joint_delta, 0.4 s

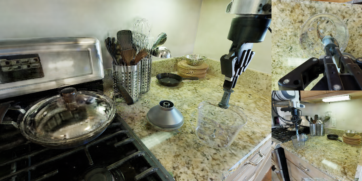R joints 4 -17 11 -146 4 129 6, 412 114 201, -1 0 -100, -11 99 0, 13. Camera 211 524 371, 78 -43 -46, -48 -88 1

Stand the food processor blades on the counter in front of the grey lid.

R533533560549505488595487
